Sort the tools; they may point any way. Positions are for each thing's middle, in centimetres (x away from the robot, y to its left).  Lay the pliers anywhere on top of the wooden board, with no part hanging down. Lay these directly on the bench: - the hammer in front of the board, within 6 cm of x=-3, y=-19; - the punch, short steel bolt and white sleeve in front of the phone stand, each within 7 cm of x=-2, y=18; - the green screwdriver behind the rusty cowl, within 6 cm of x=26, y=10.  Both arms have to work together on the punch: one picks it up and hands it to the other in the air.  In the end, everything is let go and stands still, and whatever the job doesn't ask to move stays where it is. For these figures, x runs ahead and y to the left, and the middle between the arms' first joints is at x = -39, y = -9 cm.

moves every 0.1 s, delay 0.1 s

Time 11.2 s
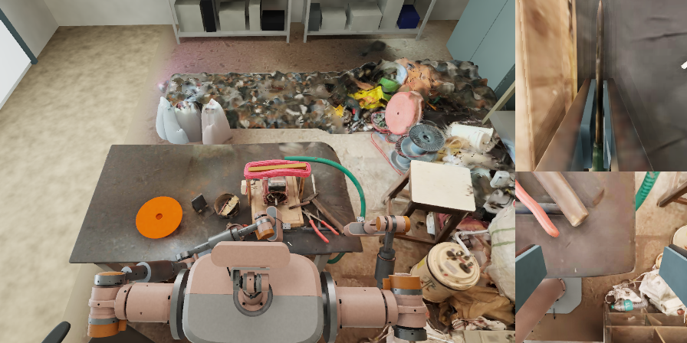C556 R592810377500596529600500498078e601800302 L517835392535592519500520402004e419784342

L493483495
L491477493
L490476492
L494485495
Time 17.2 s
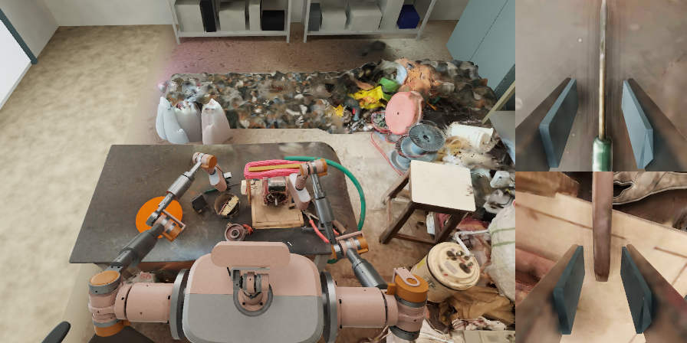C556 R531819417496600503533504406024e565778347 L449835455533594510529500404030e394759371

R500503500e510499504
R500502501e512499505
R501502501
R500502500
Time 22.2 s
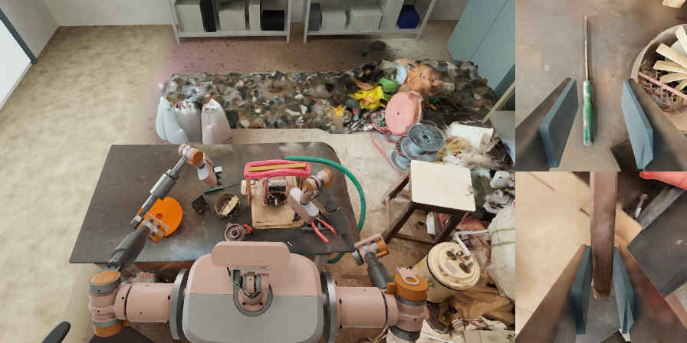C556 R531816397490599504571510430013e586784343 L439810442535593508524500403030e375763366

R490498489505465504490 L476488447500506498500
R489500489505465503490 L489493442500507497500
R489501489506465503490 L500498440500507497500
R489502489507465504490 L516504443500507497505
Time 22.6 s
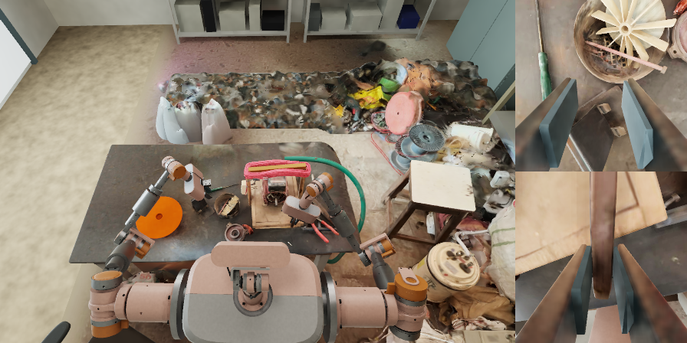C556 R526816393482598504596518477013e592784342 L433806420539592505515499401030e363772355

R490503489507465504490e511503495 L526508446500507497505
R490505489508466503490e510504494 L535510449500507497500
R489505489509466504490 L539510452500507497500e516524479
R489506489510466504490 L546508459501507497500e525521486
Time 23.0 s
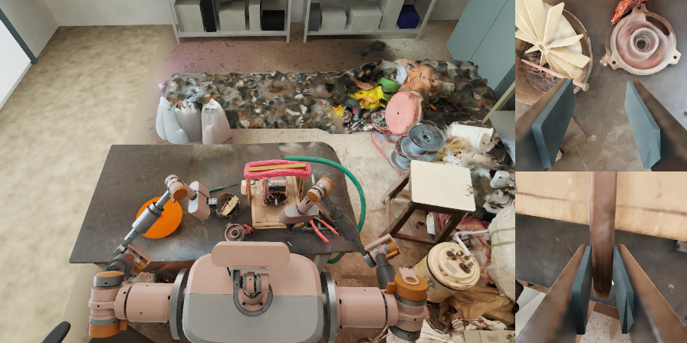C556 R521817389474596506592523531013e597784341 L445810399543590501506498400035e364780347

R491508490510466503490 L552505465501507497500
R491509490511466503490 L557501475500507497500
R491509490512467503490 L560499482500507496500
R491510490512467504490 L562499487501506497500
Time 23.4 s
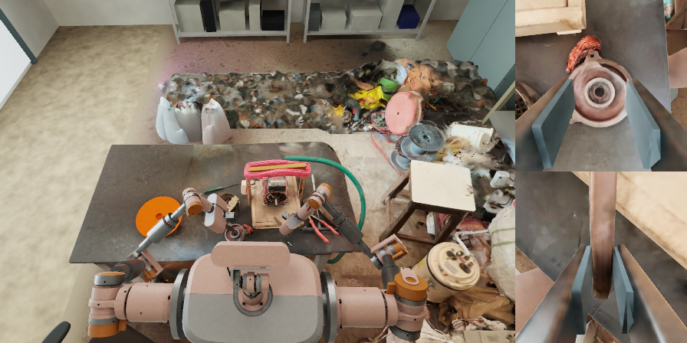C556 R516820385467594507563517575013e603785339 L467812387547588497496498400035e377786345

R491511490512467504490e512503492 L562498490501505497500
R493510492511470503490e509503493 L559501493500505498500
R493509492510473503490 L556504495500504498500
R495506494507481502490 L541505497
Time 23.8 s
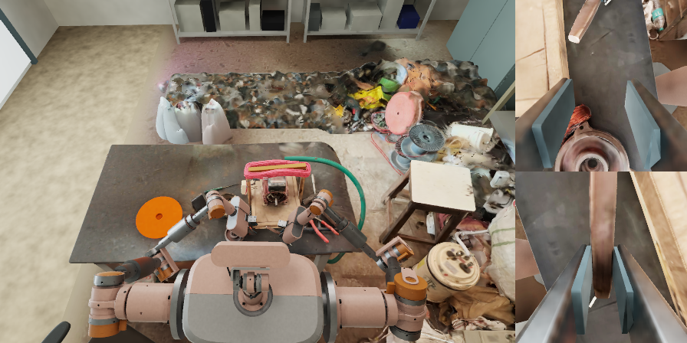C556 R513824381460591506521503598013e608785337 L490812384549587494490499400035e392786347

R497504496504488501490 L528505498
R499502498502494501490 L513503500
L504500501e499497505
Le496497504
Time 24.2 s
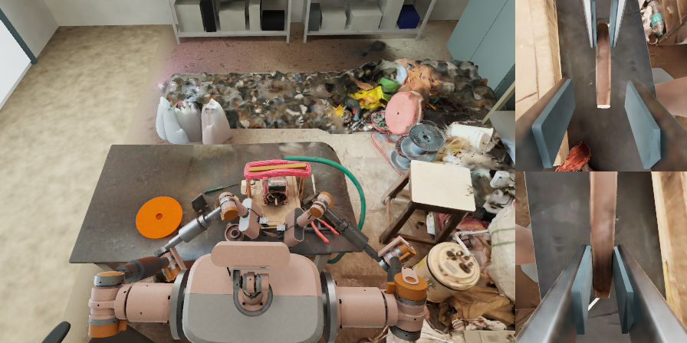C556 R512825380458591505511500599013e609784337 L497813383550586494490499401035e398785348

hold
hold
hold
L504507499
L507515497
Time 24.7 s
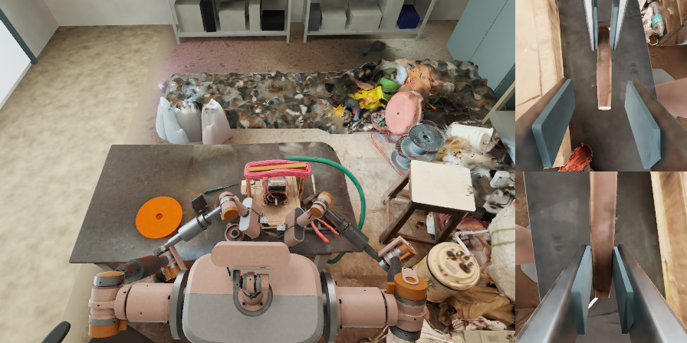C556 R512825380458591505511500599013e610784337 L498814384550586494490500401035e398785348

L508517497
L508516497
L505509498500500501465
L502503499501500501465
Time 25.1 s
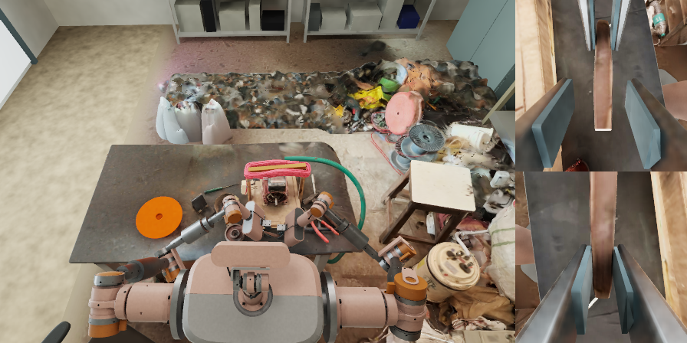C556 R512825380458591505511500599013e610784337 L500820382549587494490499401016e399786347

L501500500501500500484
L500500500500500500488
L500500500500500500488
L500500500500500500488
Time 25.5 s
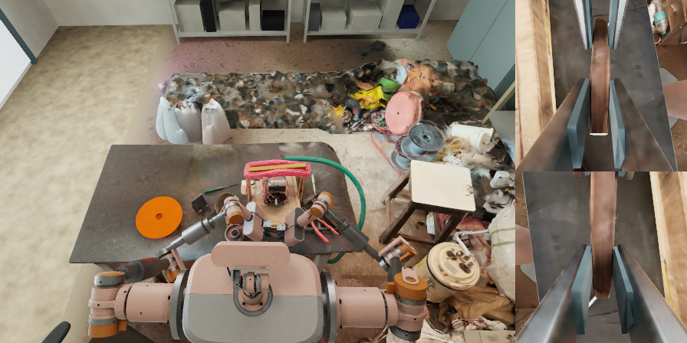C556 R512825380458591505511499599013e610784337 L500820382549587495490500400013e399786346

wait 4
R500500500500500500517
R499500500500500500517
R500500500500500500509
hold
hold
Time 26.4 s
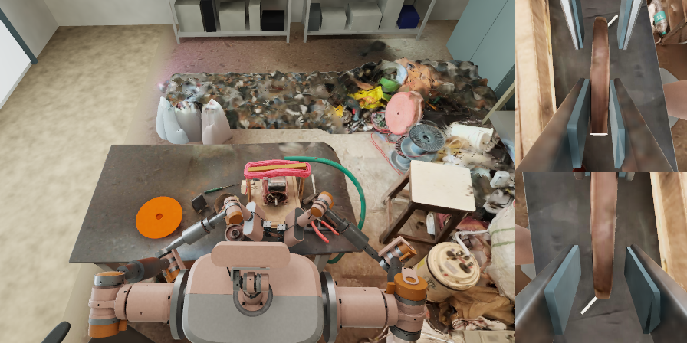C556 R512825380458591505511500599029e610784337 L500820382549587495490500401013e397786346

hold
R507495500 L491500500
R515491500500501499500 L481501500
R524489503497511496500 L465500501500498497490
R528488506494520494500 L454497503501496495490
R524491509492524492500 L445496504501494494490
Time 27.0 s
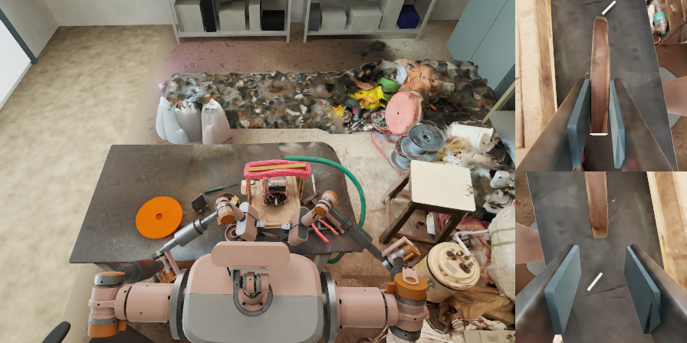C556 R520821380463593506526505596029e612783337 L489820383552585496492501400013e387788342

R518495510491526491500 L442495504501494493490
R515497510492526491500 L440497504501493492490
R515498510492526491500 L439498504501493492490
R518499512492527491500e481500506 L439501503500493492490
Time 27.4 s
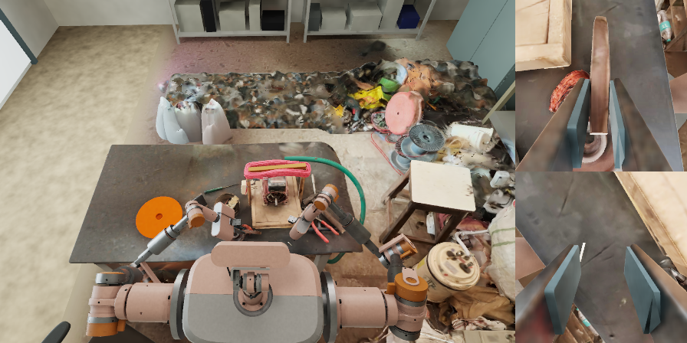C556 R528820384478597505562511577029e608782340 L466818385562578502500503400013e366791331

R521499514492528491500e482500506 L440503504500493492490
R527498518494528491500 L440507504500493492490
R532498521496528490500 L440509504500493491490
R534499524497526491500 L440512504499493491490e468492456
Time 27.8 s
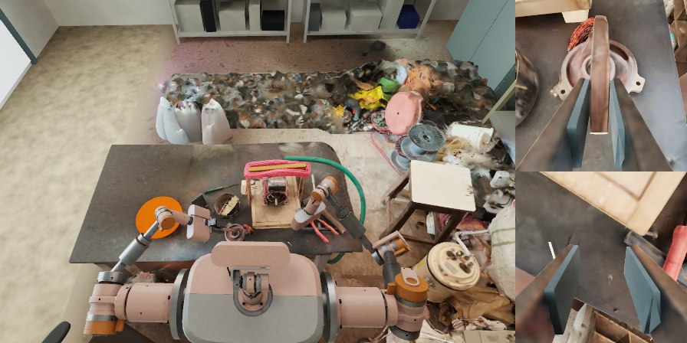C556 R540820391493600502590506544029e603781343 L442819387571570508509503400013e347789315

R535501525498524492500 L440514504499493491490e475492460
R522506520499515495500 L446518504499493492490
R509510514500506498500 L450522503498493493490
R503507507 L471524501498496496490
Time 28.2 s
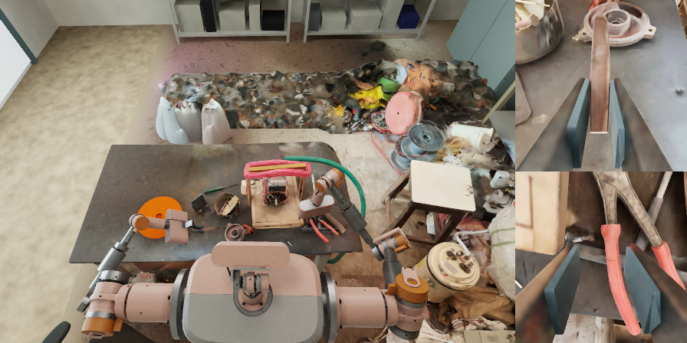C556 R549822399500600500598500522029e603779346 L419827390578561514518500402013e338786302

R501502502 L488524501
L499517500
L500512500
L501506500500500500515
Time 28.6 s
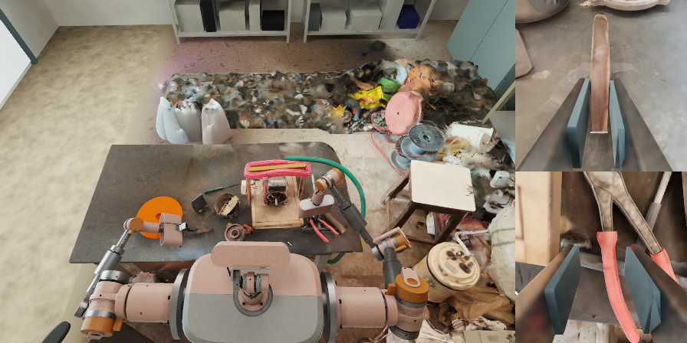C556 R549822399500600501598500522029e603779346 L417833390578560515518500402016e338786300

L500502499500500500515
L500501499500500500508
hold
hold
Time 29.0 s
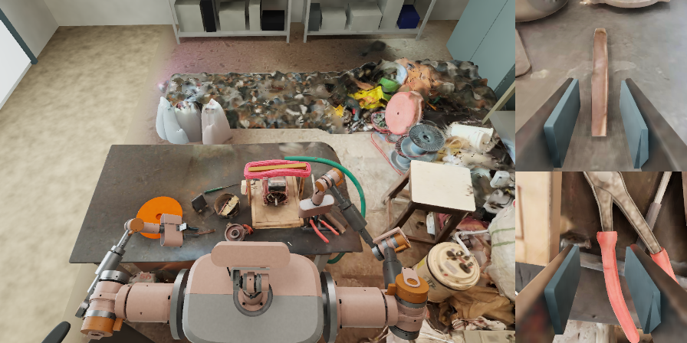C556 R549822399500600500598500522029e603779346 L417833391578560515518501402028e338787300

hold
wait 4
R502505501499495500500 L502490500
R503509502499490500500 L503479500
R503514501500493500500 L524477498501505503500
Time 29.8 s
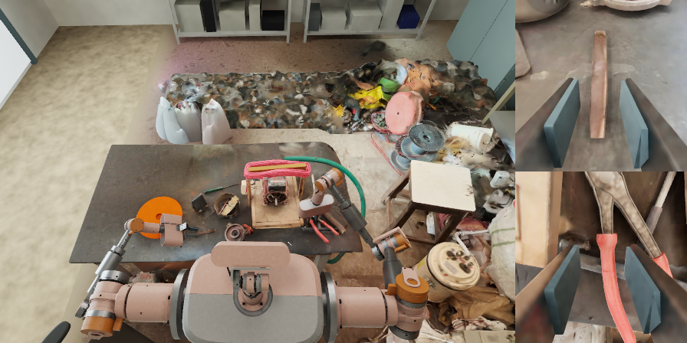C556 R549824400500600500595500530029e604779345 L419829390578561514518499402028e339787303

R503518500500496500500 L543480496502509506500
R502518499 L558487495503512507500
R501516499 L563494495503513507500
R500512499 L565497494503514506500e541514539
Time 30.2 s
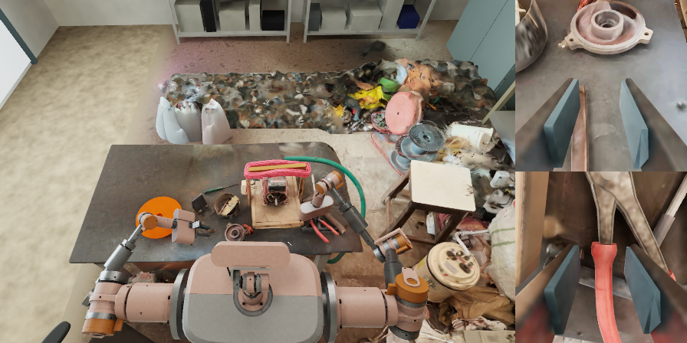C556 R550830400500600500595500533029e605780344 L438825387574567505505502400028e345789312

R500508499 L565497495503514506500e545512539
R500504500500500500470 L565498495502513506500
R500502500500500500470 L565497495502513506500
R500500500500500500482 L565497494501514505495
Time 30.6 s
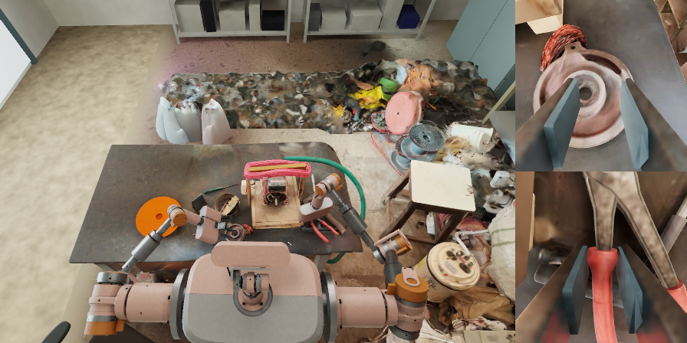C556 R550832400500600500595500532018e605781343 L464826384567574494487504401028e364791327

R500500500500500500482 L565497494501514505495
R500500500500500500482 L565498495501514504500
R501500500 L565498495500514504500
R502495495 L565498495500514504500
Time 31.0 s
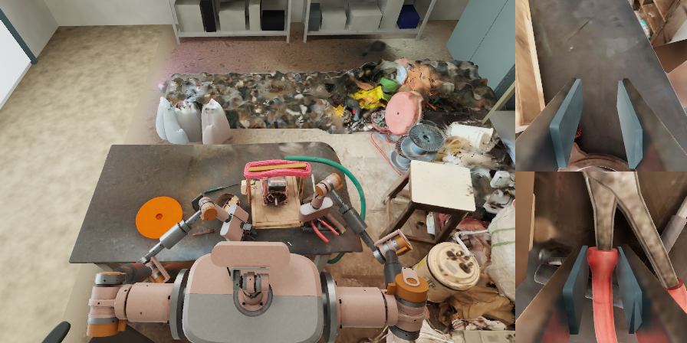C556 R550832400500600500595500532018e605781343 L490826381560578481468502405024e386788342

R503490491 L565497495500514503500
R505483487 L561500496499513503500
R505477486 L558503497499511503500
R504476490 L542505500500506501500
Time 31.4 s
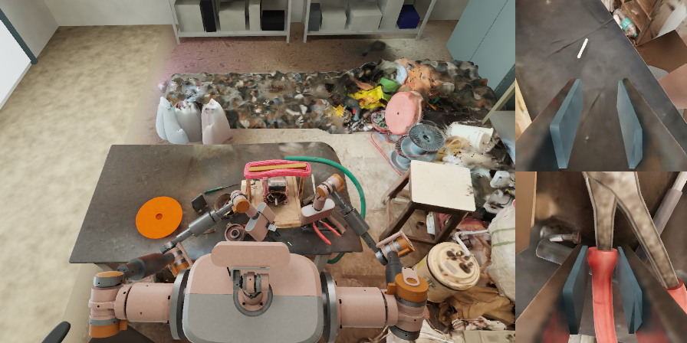C556 R552827395500600500595500533018e607781342 L514827378551581471451499413024e407780352

R502477496 L528507503500503500500e523482511
R501486499e495499503 L512505503e509489509
R500494500e495501500 L503501502
hold
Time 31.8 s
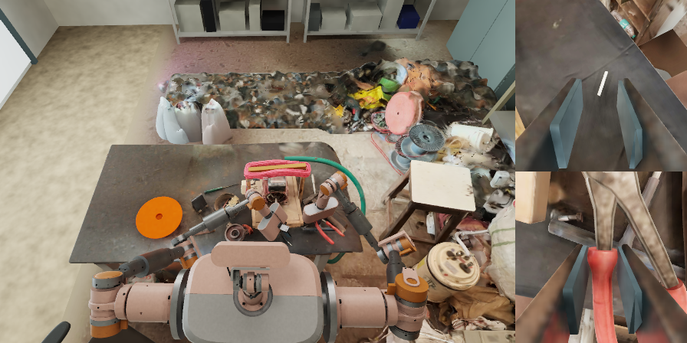C556 R553821394501600500595499532018e608780343 L521829379551581469449499414024e416775355

hold
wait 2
L504506498
L508512495501500500500
L509514493
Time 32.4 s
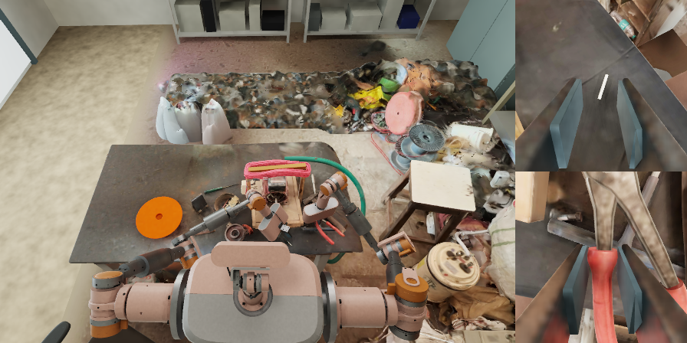C556 R553821394501600500595499532018e607780343 L523830378551581470449500414024e417775354

L509514493
L506511495
L504507497
L502503499
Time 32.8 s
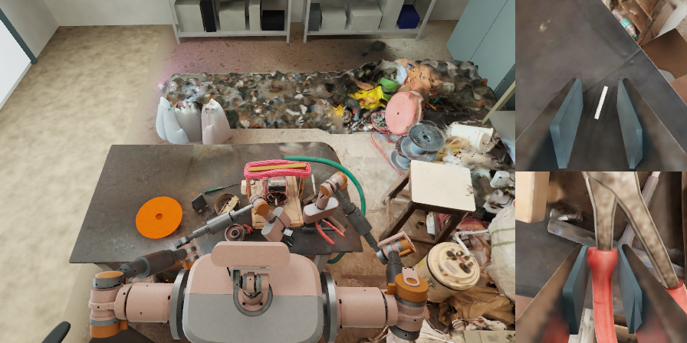C556 R553821394500600500595499532018e607780343 L525835376551581470449500414024e419776353

hold
hold
hold
L500501500500500501477
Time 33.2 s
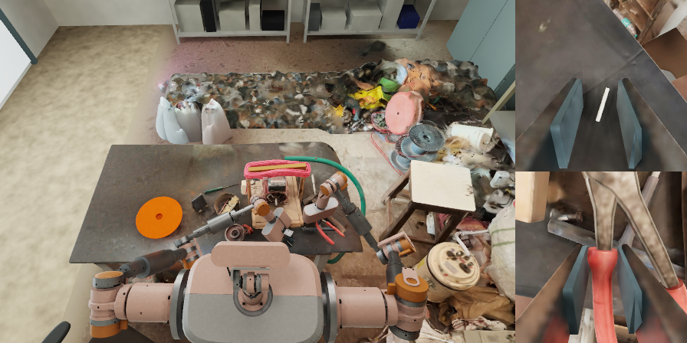C556 R553821394500600500595499532018e607780343 L525835376551581470449500414024e419775353

L500501500500500501477
L499501500500501500495
hold
hold
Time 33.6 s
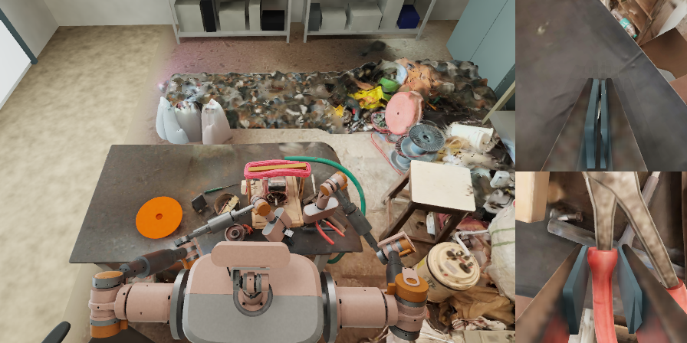C556 R553821394500600500595500532018e607780343 L526835376551581470448500415002e419775354

hold
L499493500
L498486500
L495482500
L492480500
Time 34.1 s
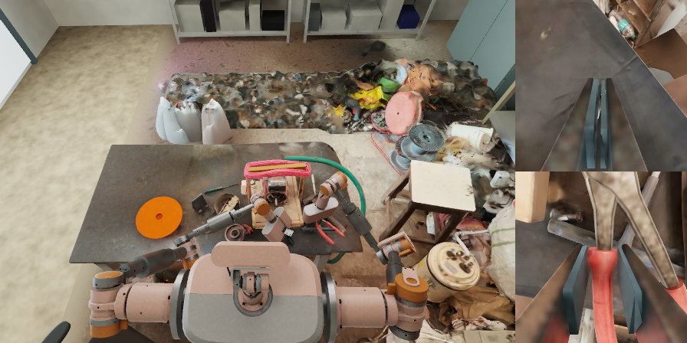C556 R553821394500600500595500532018e607780343 L525831376550581469448500414002e418775354

L494488501
L498496501
hold
hold
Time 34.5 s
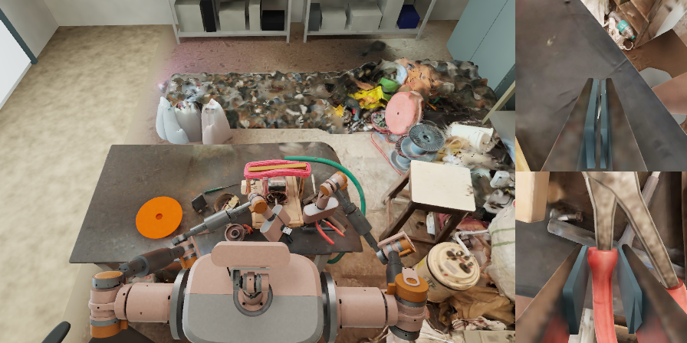C556 R553821394500600500595500532018e607780343 L523828376550581469448500415002e415775355

hold
L491495500
L482491500
L465489500500497501499
L452488500501494502499
L442491500501493502499
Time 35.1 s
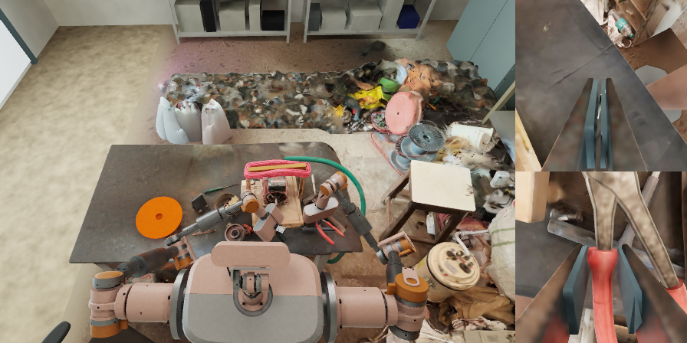C556 R553821394500600500595500532018e607780343 L511823376550582472452499412002e404778355

L439492500501492502499
L437495501501491502499e452518479
L437496500501492502499e455517475
R497492499500498500490 L437499500500491502499
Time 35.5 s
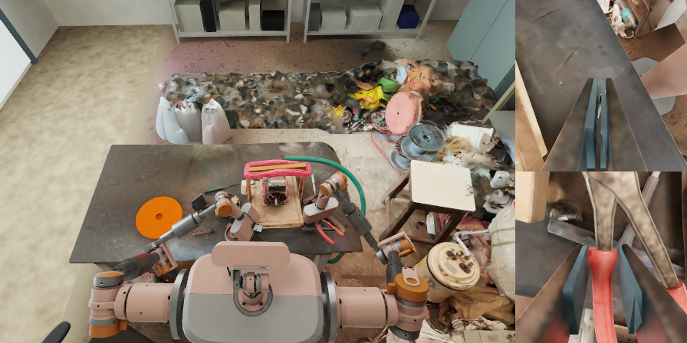C556 R553821394500600500595500532018e607780343 L486820377551583478462499407002e383783349

R494483497500496500490 L437500500501490503499
R475485501501484502490 L437502500501490502499
R457492504502472503490 L437503500501491502499
R446497506503466503490 L437506500500491502499
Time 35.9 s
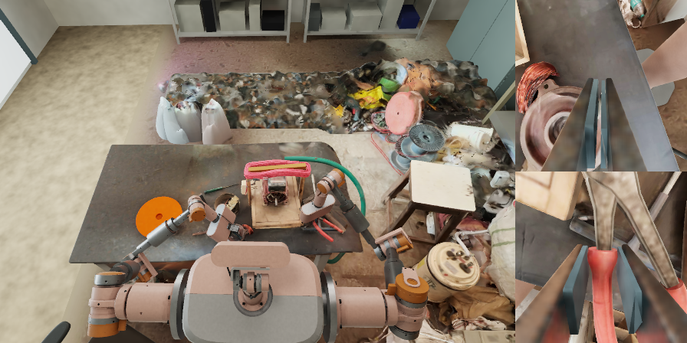C556 R544816394498600501585501553018e602778347 L461821378550585487476499403002e364786339

R443499506503464503490 L438507499500490502499e455499465
R442500507503464503490e463493513 L437510499500490501499e457497461
R442501506504464503490e461494510 L438511499501490501499
R445503506504467503490 L440513500501490501499
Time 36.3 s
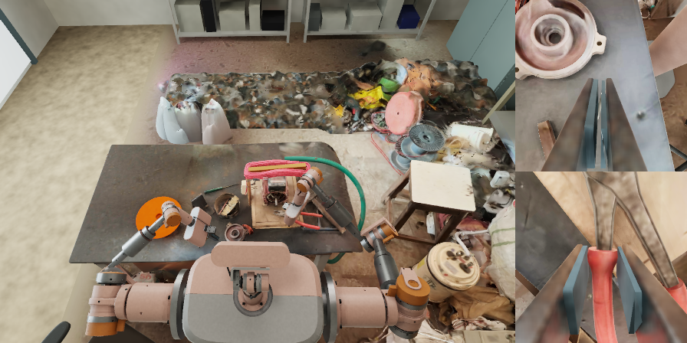C556 R521816397493600504545500589018e590774354 L436824378550586494489500401002e346784326

R450505507504470502490 L443515499500491501499
R469511507502483501490 L462519499500494501499
R485515505501495501490e485505495 L480521499500497501499
R494514504e490508492 L493517499
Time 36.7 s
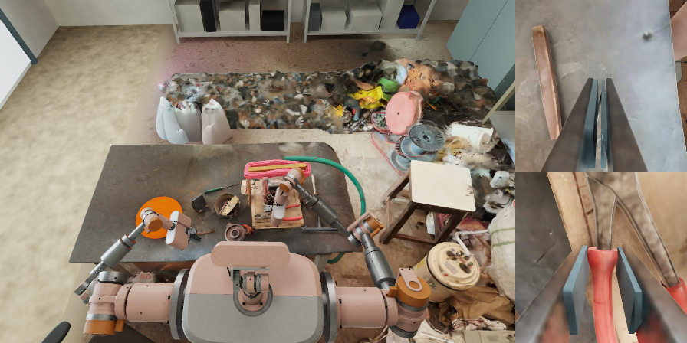C556 R507820400489599505518497598018e581772356 L420831379550587499498501400002e335781315

R496510502 L497513500
R498505501500500500514 L500507500500500500519
R499502500500500500509 L500502500500500500519
L500500500500500500508
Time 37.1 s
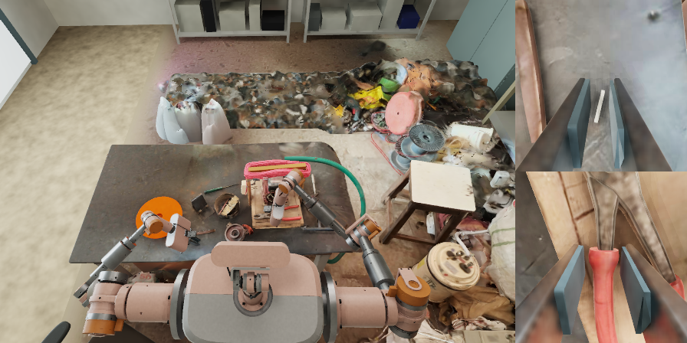C556 R506822401489599505519497598029e580773355 L419834379550587499498500400020e335782313

hold
hold
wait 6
R501492497 L500491500
R501483495 L500481500
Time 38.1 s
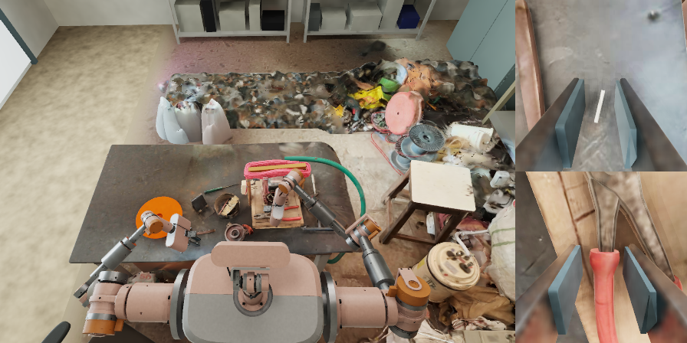C556 R506822401489599505519497598027e580773355 L419833378550587499498500400020e334781315

R508470491500499499500 L490470506499497504500
R516461487499498498500 L479463513499494507500
R524456486499497498500e505495504 L466464522499492511500
R529455486500497498500e506496503 L456470527498489515500
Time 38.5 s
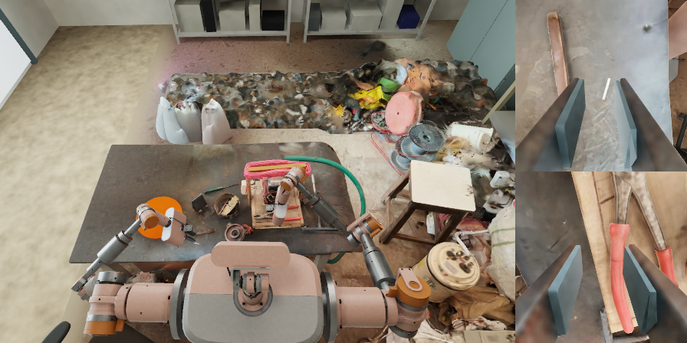C556 R511807395491600503515498599027e582771357 L412820383542591500506497400020e332776321

R538464488500497498493 L456474528499489515500
R546475490500496497493 L459476526500490514500
R547502499499496497500 L470482519500492510500
R545524507499496497500e530515485 L480487513500495507500
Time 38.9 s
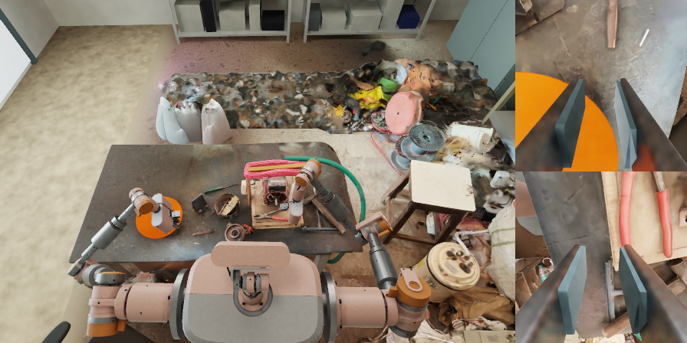C556 R528798391494600502509498600021e590771356 L396811393523597505522500402020e330769330

R539540511499497496500e526519480 L490494506500498503500
R532546512499498497500 L497498502
R526546511499498497500
R523544510499498497500
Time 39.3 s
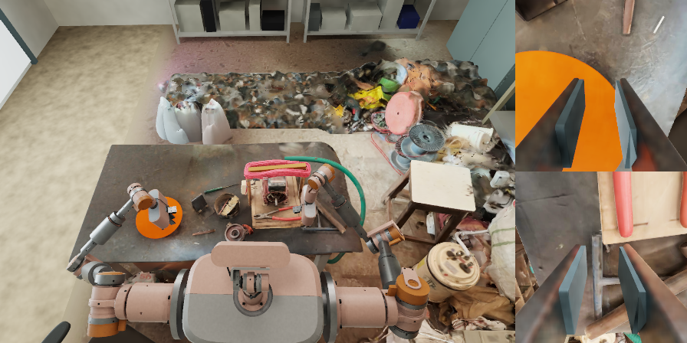C556 R542815396499600501504499600021e599776350 L393809395521598505524500403020e330767333

R515533505
R508523502
R503512500
R501504500e497504496
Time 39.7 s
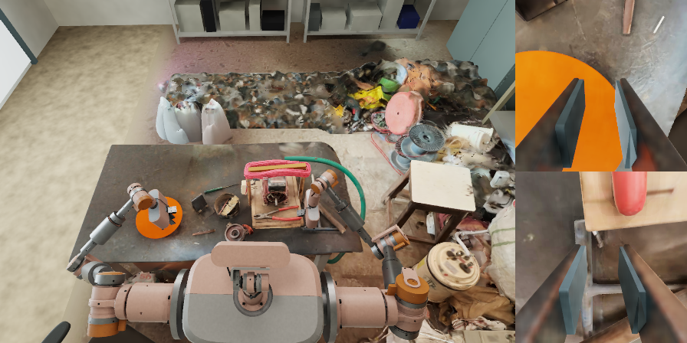C556 R545825397500600500503500600021e603778347 L393809395521598505524500403020e330767333

hold
hold
hold
hold
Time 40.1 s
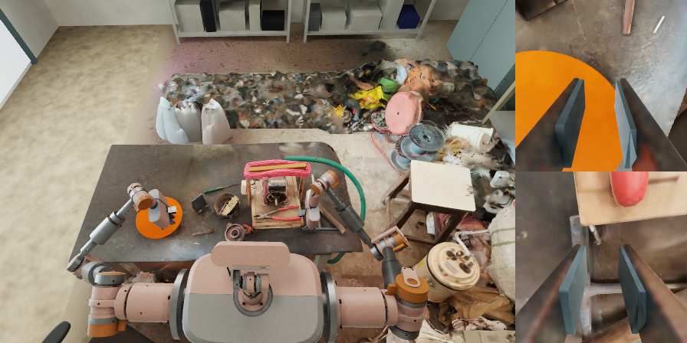C556 R546825398501600501503499600021e602779346 L393809395521598505524500403020e330767333

R500509499500500500479
R500518498499500501479
R500519498
R500516499
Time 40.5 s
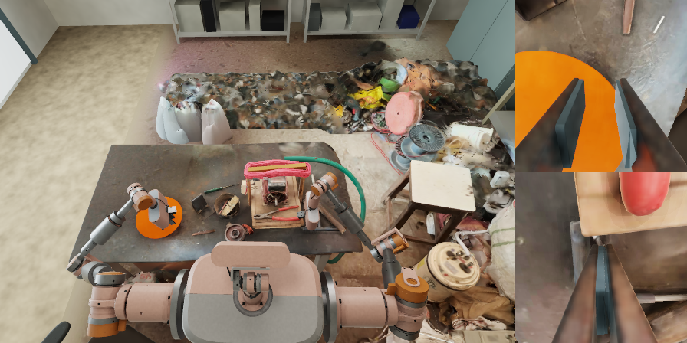C556 R545830397499600500503500600000e602781344 L393809395521598505524500403020e330767333

R500512500
R500510500
R500505500
hold
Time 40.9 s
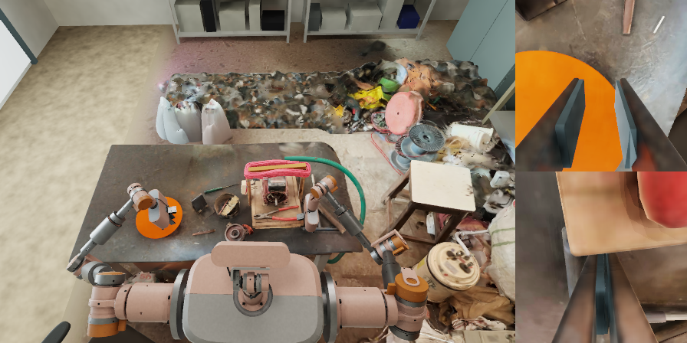C556 R545833397499600500503500600000e602782343 L393809395521598505524500403020e330767333

hold
hold
R500501500501499499500
R500502500
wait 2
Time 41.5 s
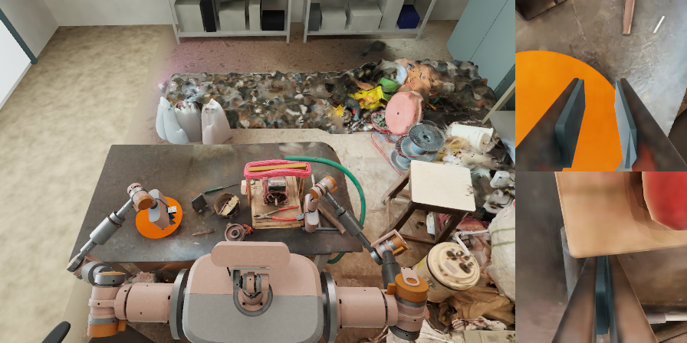C556 R545834397500600500502500600000e602782343 L393809395521598505524500403020e330767333

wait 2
R503501504
R505501509501501500500
R505500512
R506500511
R504492507500499500514
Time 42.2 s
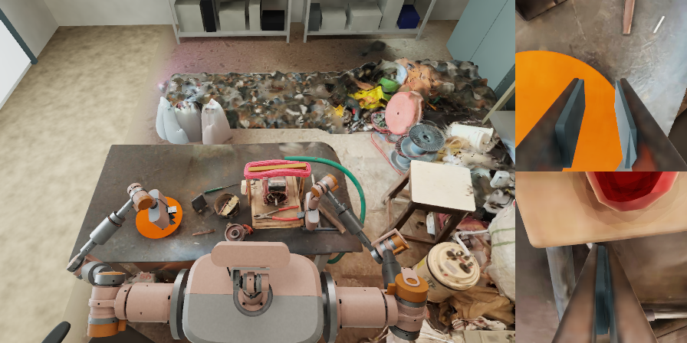C556 R546834401499600501503499600000e603781344 L393809395521598505524500403020e330767333

R502483502500499500506
R501484500499491503507
R502489500499482506509
R504494500499481507511
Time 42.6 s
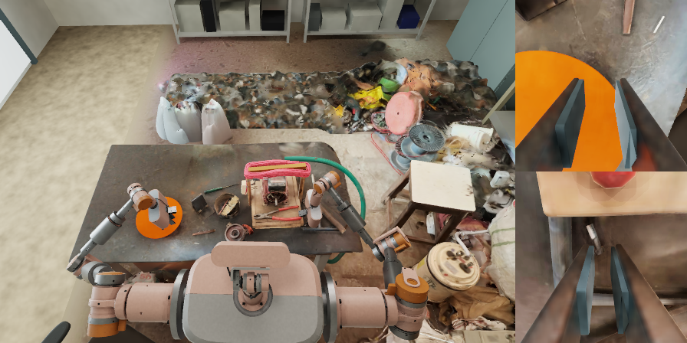C556 R548829401496600499488500599014e605779345 L393809395521598505524500403020e330767333

R504497500499482507507
R503499500499486506500
R502499500499491504500
R501499500500496502500
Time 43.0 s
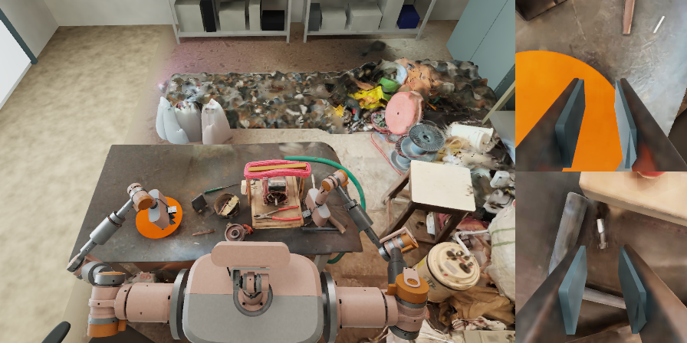C556 R549828400488599496467499594021e610778345 L393809395521598505524500403020e330767333

hold
hold
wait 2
R499507501499498500500
R497513502499495500500
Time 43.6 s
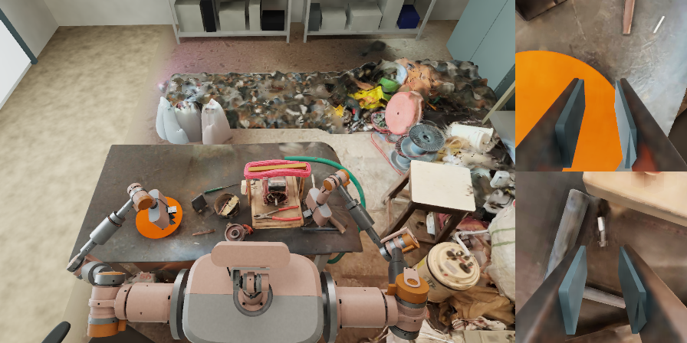C556 R549829401487599496465499594021e610778345 L393809395521598505524500403020e330767333

R497516501499497500500
R498516500
R499512499
R499509499
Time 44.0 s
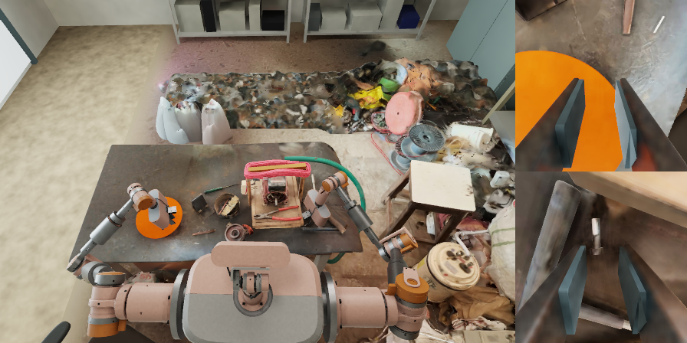C556 R548834401487599495463500593021e609778344 L393809395521598505524500403020e330767333

R499504499
hold
hold
hold
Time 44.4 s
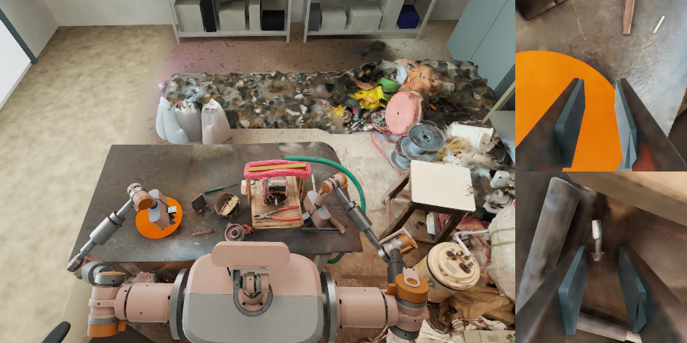C556 R548836401487599495463500593021e609779344 L393809395521598505524500403020e330767333

R500502501
R500503501
R500502500
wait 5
R500501500501500500495
R500501500501500500495
R500501500500500500494
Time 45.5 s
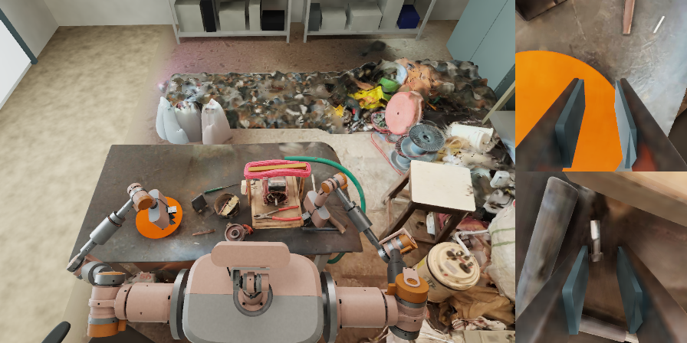C556 R548836401487599496463499593016e609779344 L393809395521598505524500403020e330767333

R500501501500500500494
R500501500500500500494
R500500500500500500495
R500500500500500500495
